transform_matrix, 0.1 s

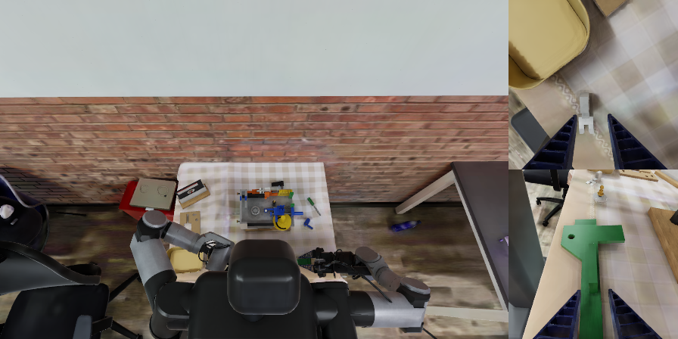R 176 -220 46, 6 87 -49, 98 4 20, 32. L 194 169 60, 13 24 -96, 85 -52 -1, 35. Camera 25 -4 1296, 45 0 -89, -1 -100 0
right matrix: -0.194 0.979 0.060 0.176 0.488 0.044 0.872 -0.220 0.851 0.198 -0.487 0.046; gripper: 0.032
left matrix: 0.503 0.854 0.135 0.194 0.820 -0.521 0.238 0.169 0.273 -0.009 -0.962 0.060; gripper: 0.035

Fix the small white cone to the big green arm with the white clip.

right matrix: -0.199 0.978 0.059 0.174 0.487 0.046 0.872 -0.213 0.851 0.202 -0.485 0.045; gripper: 0.033
left matrix: 0.504 0.853 0.135 0.194 0.819 -0.521 0.239 0.169 0.275 -0.010 -0.961 0.060
